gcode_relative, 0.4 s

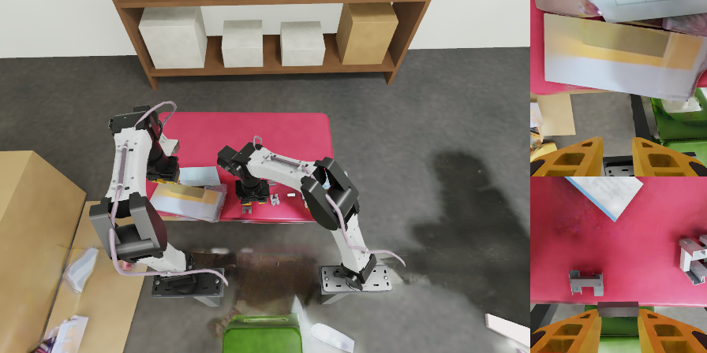R 241 49 60, -3 -4 -100, 4 -100 4, 23. L 260 297 180, -1 -1 -100, -8 -100 1, 17. Camera -151 13 910, 49 0 -87, -2 -100 -1

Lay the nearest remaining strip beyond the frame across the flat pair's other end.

T1 G91 G1 X-22.8 Y17.8 Z-21.7 A-0.9 B0.8 C-0.6 S12.3
T2 G91 G1 X0.0 Y0.0 Z0.0 A0.0 B0.0 C0.0 S17.0
